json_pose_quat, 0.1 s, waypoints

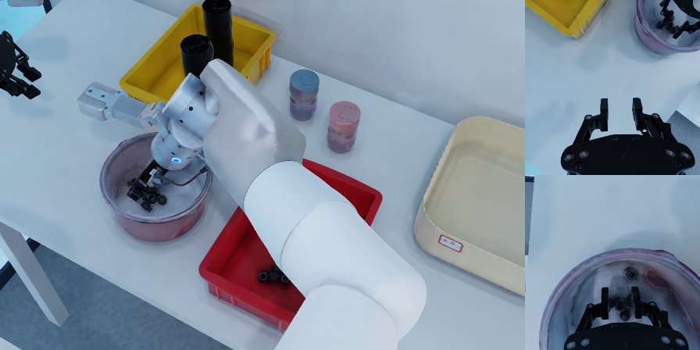R 425 182 47, -6 50 -87, 99 12 0, 27. L 424 356 183, 30 -36 -88, -77 -64 0, 27. Camera 33 -265 853, 50 30 -81, 51 -86 0
{"right": {"position": [0.425, 0.182, 0.047], "rotation": [0.193, -0.641, -0.723, -0.173], "gripper": 0.027}, "left": {"position": [0.424, 0.356, 0.183], "rotation": [0.103, 0.879, -0.411, 0.219], "gripper": 0.027}}

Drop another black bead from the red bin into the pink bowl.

{"right": {"position": [0.426, 0.182, 0.047], "rotation": [0.193, -0.641, -0.723, -0.172]}, "left": {"position": [0.424, 0.355, 0.184], "rotation": [0.103, 0.879, -0.411, 0.220], "gripper": 0.028}}
